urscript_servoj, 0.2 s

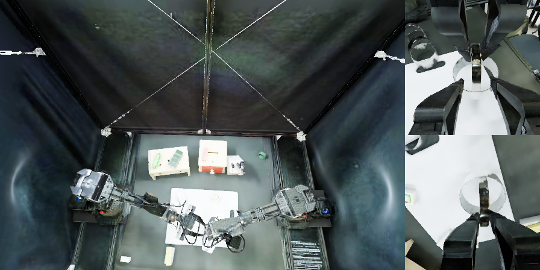R joints 18 18 -10 0 82 -140, -138 -37 154, 1 -1 -100, -93 36 -1, 12. L joints -11 4 40 24 -20 -19, -126 -4 131, -32 -84 -43, -94 35 1, 32. Camera -210 16 1240, 46 -1 -89, 2 -100 2
servoj([0.3136, 0.3138, -0.1773, -0.0046, 1.4235, -2.4466]) # right
rq_move(207) # right
servoj([-0.1986, 0.0623, 0.6911, 0.4167, -0.3563, -0.3277]) # left
rq_move(123) # left

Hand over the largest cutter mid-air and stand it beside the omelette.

rq_move(255) # right
servoj([-0.1986, 0.0623, 0.6903, 0.4180, -0.3563, -0.3277]) # left
rq_move(141) # left
